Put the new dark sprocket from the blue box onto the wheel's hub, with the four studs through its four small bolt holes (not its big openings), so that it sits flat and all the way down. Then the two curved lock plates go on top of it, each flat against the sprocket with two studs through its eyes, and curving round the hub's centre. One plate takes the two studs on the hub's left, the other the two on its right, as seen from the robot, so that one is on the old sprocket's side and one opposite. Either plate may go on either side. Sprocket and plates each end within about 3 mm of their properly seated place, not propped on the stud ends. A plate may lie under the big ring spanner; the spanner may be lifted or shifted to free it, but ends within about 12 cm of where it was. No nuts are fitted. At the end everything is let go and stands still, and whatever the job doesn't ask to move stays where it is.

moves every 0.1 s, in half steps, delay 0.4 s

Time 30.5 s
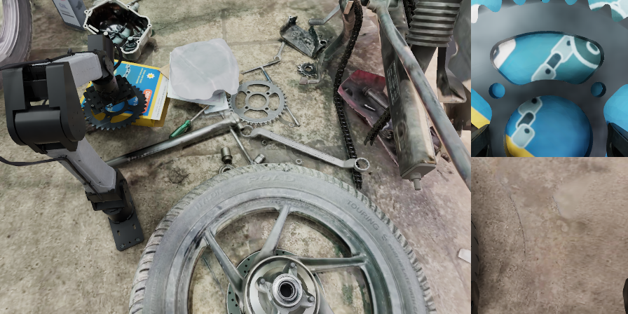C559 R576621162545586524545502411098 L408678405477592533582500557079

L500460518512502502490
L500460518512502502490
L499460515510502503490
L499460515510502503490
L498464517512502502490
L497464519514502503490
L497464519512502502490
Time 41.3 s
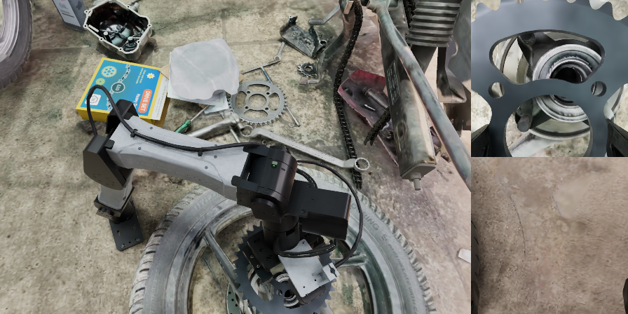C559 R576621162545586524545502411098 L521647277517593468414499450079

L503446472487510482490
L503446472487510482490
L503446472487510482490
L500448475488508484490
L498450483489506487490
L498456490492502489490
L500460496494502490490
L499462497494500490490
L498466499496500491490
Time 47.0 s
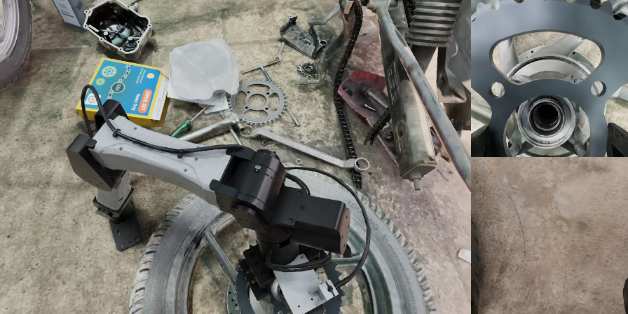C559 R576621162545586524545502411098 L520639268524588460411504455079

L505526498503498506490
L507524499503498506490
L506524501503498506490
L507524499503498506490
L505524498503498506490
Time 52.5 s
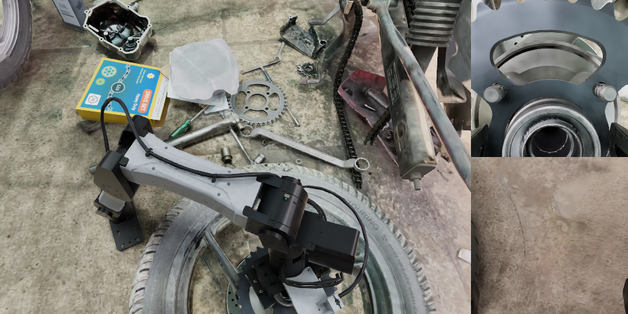C559 R576621162545586524545502411098 L522653268512593466411495454089

L496472500
L496450498498500499500
L502420510497498494500
L507396522493496487500
L501418571495490488482
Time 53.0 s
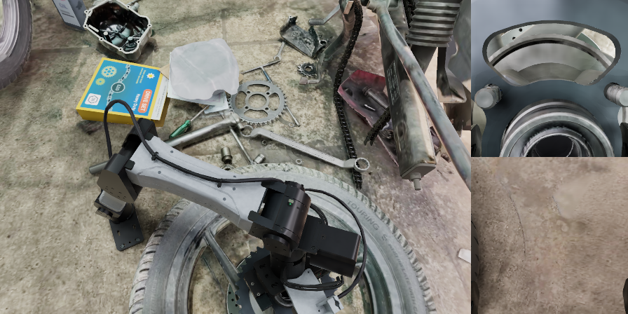C559 R576621162545586524545502411098 L522655268511594467412494454095

L500446620497484489482
L487462656499482493475
L479456659499484488484
L477454651500486487477
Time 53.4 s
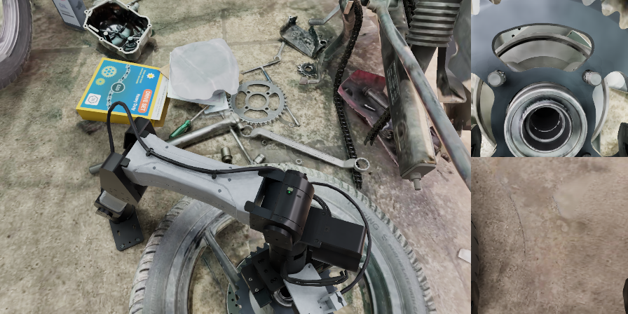C559 R576621162545586524545502411098 L521648269509594468412493454095

L477460646500488487484
L487474647501486489481
L496484648503484490489
L513500641504480493489
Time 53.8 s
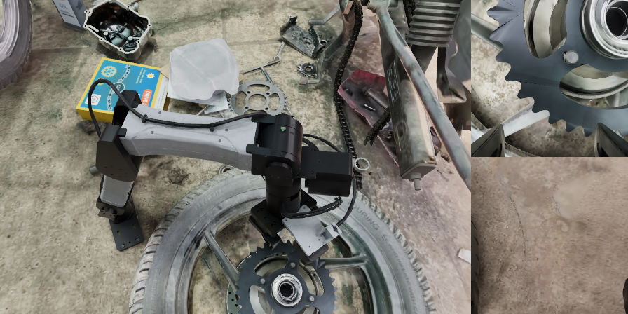C559 R576621162545586524545502411098 L522647292513595471419493442063

L529514633506476494494
L556534625506472497500
L571542622508468498500
L574546612509466496500
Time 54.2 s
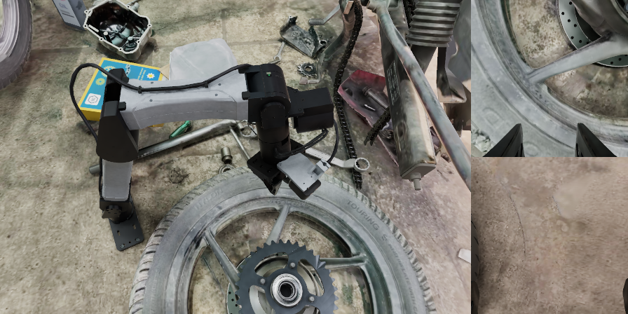C559 R576621162545586524545502411098 L522646318519595475427497431038

L572548604509466496500
L557552580508472498500
L549556560506478497500
L537556540504484497500
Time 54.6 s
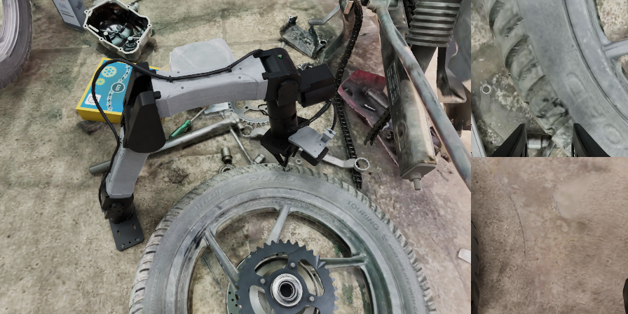C559 R576621162545586524545502411098 L531656342522596482441499419032

L531554530502488496500
L522546523501492498500
L511544517500492500500
L500530513499494502500
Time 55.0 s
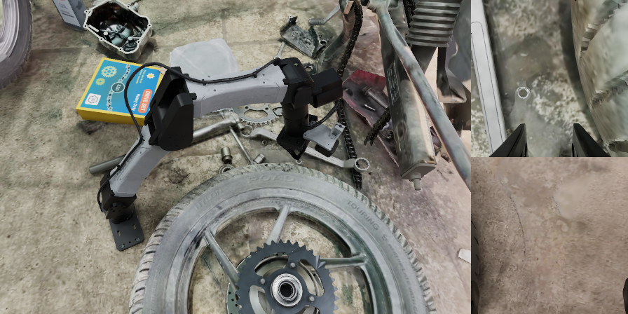C559 R576621162545586524545502411098 L541669353524596489451502413032

L494512511
L494498508
L495494509
L495494509
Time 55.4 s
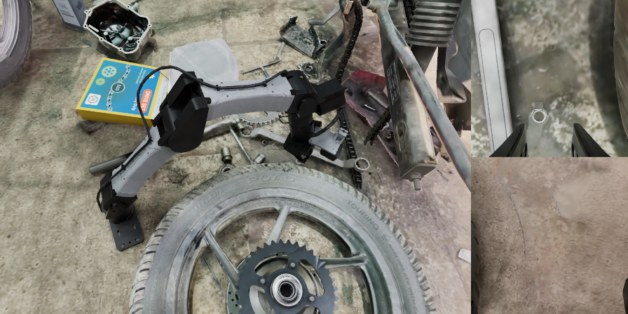C559 R576621162545586524545502411098 L547678356527596491454504411032

L495494509
L495494509
L495494509
L495494509
L497494505
L497494501
L498494499
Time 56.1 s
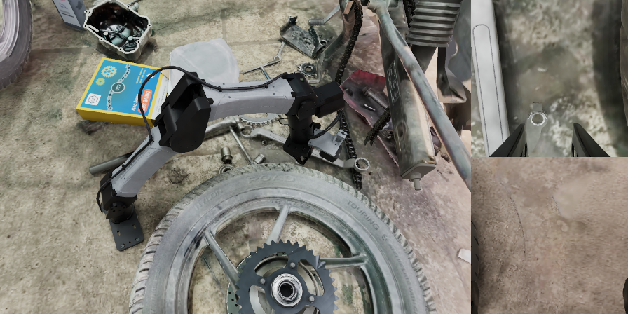C559 R576621162545586524545502411098 L546679356526596491455503411032

L498494499
L498494499
L498494499
L498494499
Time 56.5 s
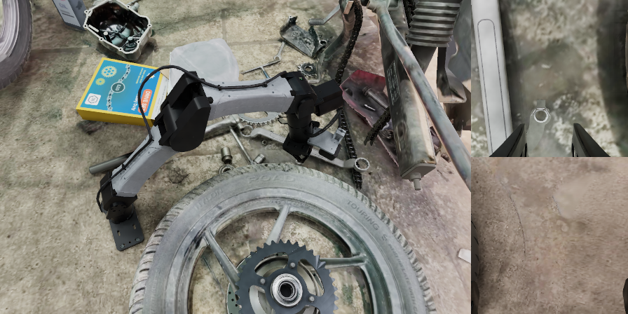C559 R576621162545586524545502411098 L546680357526596491456503410032

L498494499
L498494499
L498494499
L498494499
L500506504
L502516510499500502500
L502520513
L503520511
L506524510
L507526508499500502500
L507532508
L509532509
L510530512
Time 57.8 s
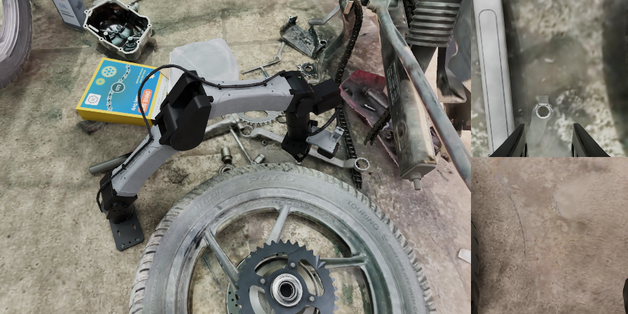C559 R576621162545586524545502411098 L545680358525596491457503410032

L507526508
L504524505
L505520503
L506518501
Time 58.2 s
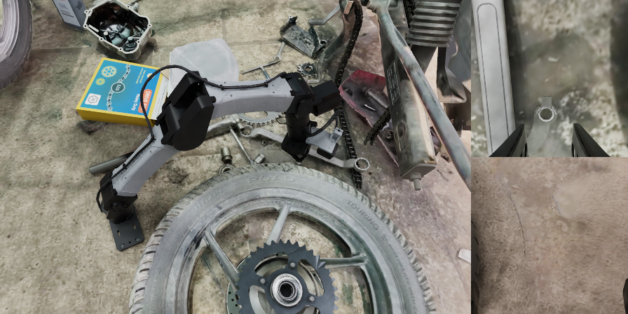C559 R576621162545586524545502411098 L545683359525596491458502409032

L506518501
L506518501
L504518502
L505518503
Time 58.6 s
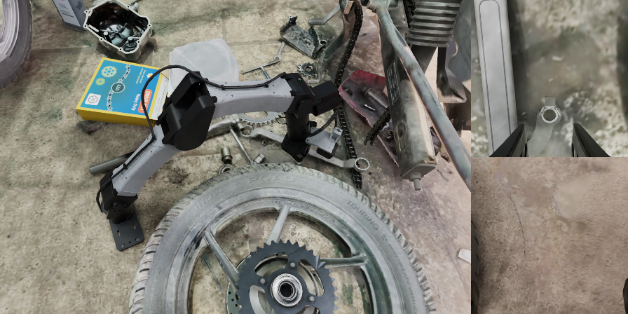C559 R576621162545586524545502411098 L545684360525596491458502409032

L502516501
L502512501
L502510501
L502510501
L502510501
L502510501
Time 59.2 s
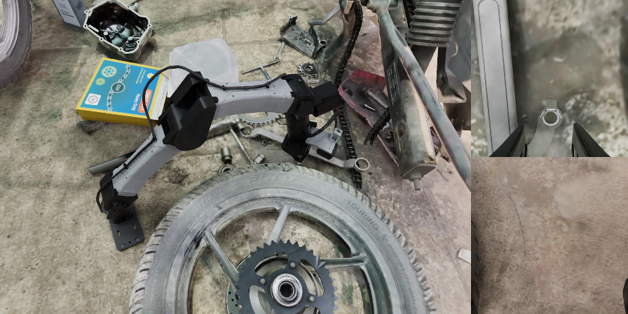C559 R576621162545586524545502411098 L546684360525596491458502409032

L502510501
L503508499
L503504499
hold
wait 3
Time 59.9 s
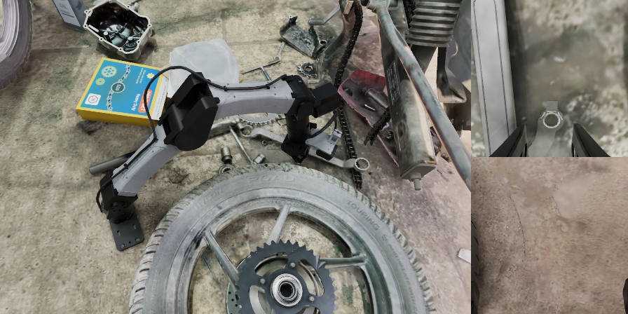C559 R576621162545586524545502411098 L546686360524597491457502410032

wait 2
L503496499
L503496499
L503496499
L501504498500500500500
L498512499499502502500
L496520498498502504500
L495528497499502506500
L494528499498500508500
L493526501499500506500
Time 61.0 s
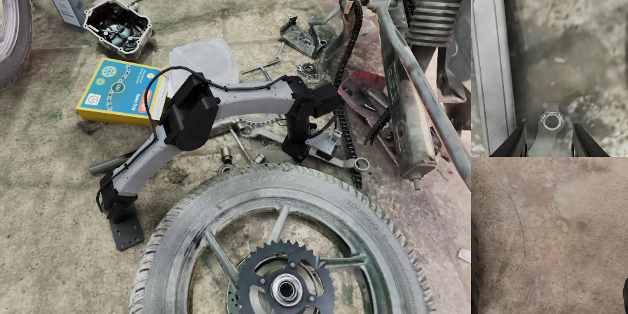C559 R576621162545586524545502411098 L546686360524597491457502410032

L493530501501500507500
L492532502501500507500
L489536503502500510500
L488540505502500510500
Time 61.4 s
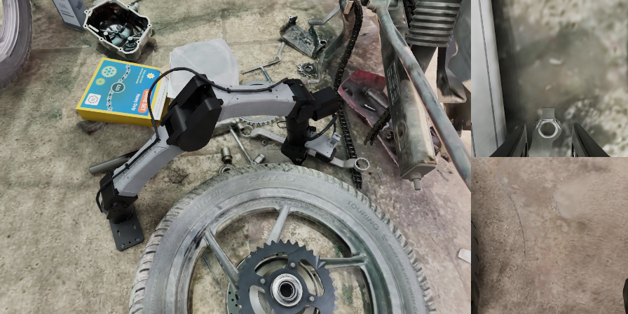C559 R576621162545586524545502411098 L546689359522597488456499410032

L492520507503498506500
L495502509505498503500
L495502509505498503500
L495504509505498503500
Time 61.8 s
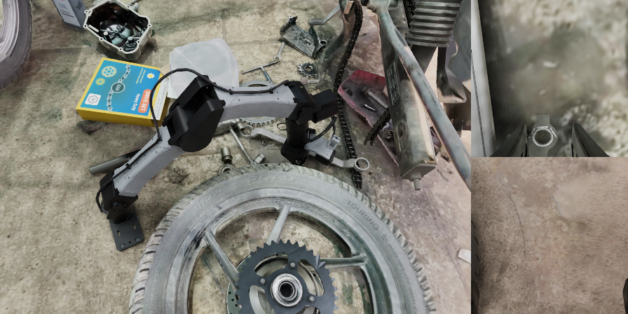C559 R576621162545586524545502411098 L546691359522597486456497410032

L495504509505498503500
L495504509505498503500
L495504509505498503500
L495504509505498503500
L495504509505498503500
L495504509505498503500
L495504509505498503500
L495504509505498503500
L495504509505498503500
L495504509505498503500
L495504509505498503500
L493496510507498504495
L491488513507498504500
L490488510507498504500
L492488507
L493498505503498504500
L491508504502498505500
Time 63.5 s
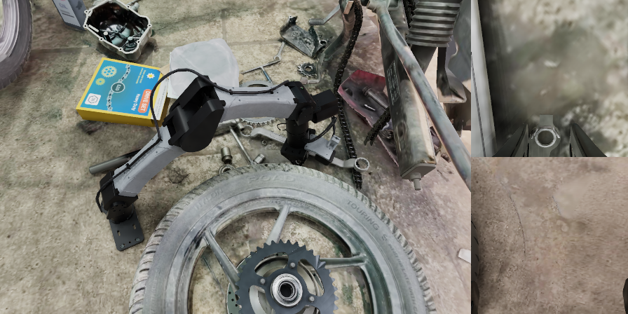C559 R576621162545586524545502411098 L546691359521597487456498410028

L489514503499498506500
L488520501498498508500
L488522501498500508500
L490512502500498504500
L492502502
L492502502
L492502502
L494502503
L494502503
L494502503
L494502503
L494502503
L494502503
L496502503
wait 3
L498510499
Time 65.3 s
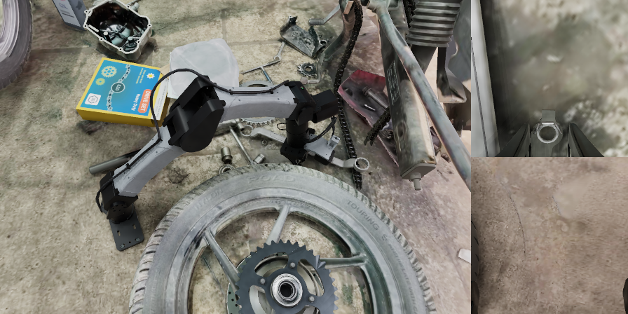C559 R576621162545586524545502411098 L545691360520597489456499410027

L496520498498500504500
L495520497497500505495
L495520497497500505495
L493520496496500503492
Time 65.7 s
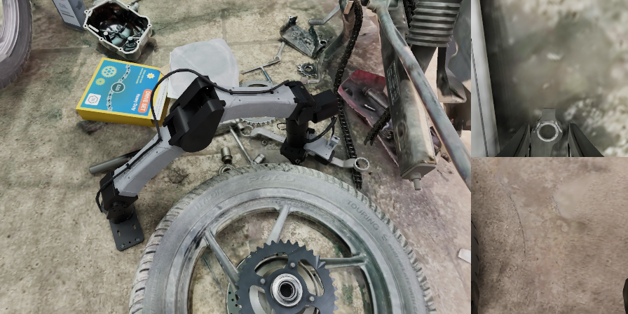C559 R576621162545586524545502411098 L545691360520597489456498410027

L494518494496500503492
L492520494495500504495
L492520494495500504495
L496500495497498501506
L499480497497496496500
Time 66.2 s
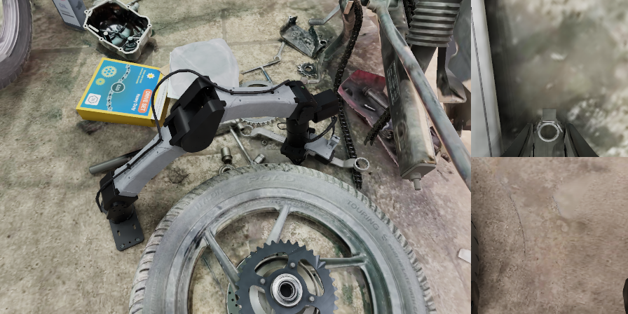C559 R576621162545586524545502411098 L545691360519598489456499410023

L499476497497488496500
L496472498495482497500
L496472498494474499500
L494470499491466500500
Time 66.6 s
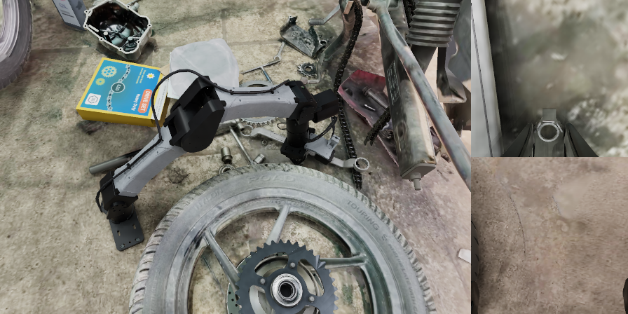C559 R576621162545586524545502411098 L545691360519598489457499410023

L494468499491460500500
L492468498490456502500
L491470495488454501500
L491470495488454501500
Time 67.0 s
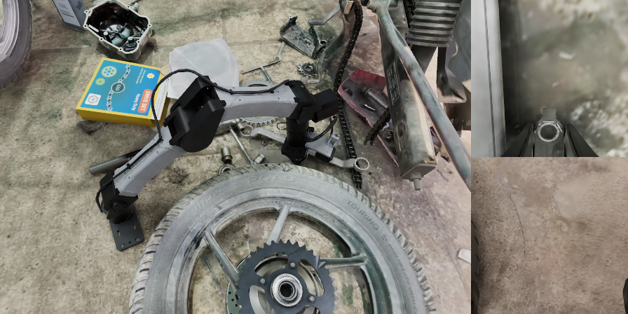C559 R576621162545586524545502411098 L545691361519598490463498407023

L488472496489452503500
L488472498489452503500
L487472500489452503500
L487472500489452503500
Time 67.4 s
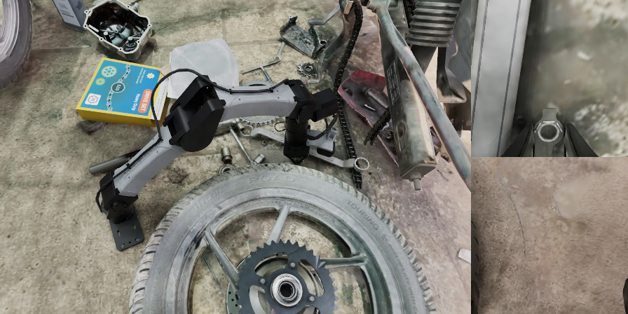C559 R576621162545586524545502411098 L545691361519598490482494402023

L487474500491456504500
L486476501492458502500
L488480501494468503500
L488484501494476503500
